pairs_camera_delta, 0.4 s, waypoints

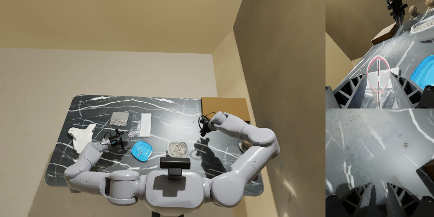R 269 155 1366, -29 32 90, 59 -68 44, 22. L -210 176 1330, 85 -32 41, 35 94 0, 33. Camera 1305, 0 -54 -84

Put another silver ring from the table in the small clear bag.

R: position x=+25 y=+24 z=+39 rotation rx=-0.4 ry=+0.5 rz=-0.2 grip=+1 | L: position x=+0 y=+1 z=+0 rotation rx=+0.2 ry=+0.0 rz=-0.1 grip=-13
